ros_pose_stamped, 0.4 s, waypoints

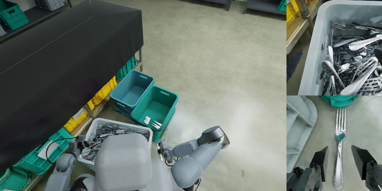R 340 -216 101, 41 8 -91, 16 -99 -1, 37. L 413 337 361, 77 -20 -61, -26 -97 -1, 101. Camera -107 -56 1471, 62 -4 -79, -10 -99 -3
right_pose: {position: {x: 0.3402, y: -0.2164, z: 0.1007}, orientation: {x: -0.974, y: -0.079, z: -0.212, w: 0.023}}
right_gripper: {position: 0.0370}
left_pose: {position: {x: 0.4129, y: 0.3370, z: 0.3606}, orientation: {x: 0.890, y: -0.119, z: 0.438, w: 0.052}}
left_gripper: {position: 0.1014}

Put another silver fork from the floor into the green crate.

right_pose: {position: {x: 0.3152, y: -0.2166, z: 0.0543}, orientation: {x: -0.976, y: -0.029, z: -0.216, w: 0.004}}
right_gripper: {position: 0.0384}
